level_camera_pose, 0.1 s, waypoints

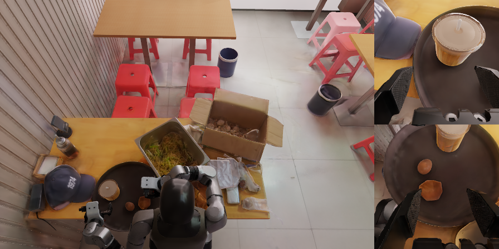R -167 1045 304, -69 72 0, -4 -4 100, 58. L -383 1098 248, -13 61 78, 98 -1 17, 81. Camera 1193, 1 84 54, 100 -2 0
R458761326431572500496496600058 L404774312487561578598499517081

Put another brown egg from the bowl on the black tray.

R467756328431573500497496600058 L404774312488562578599498517082
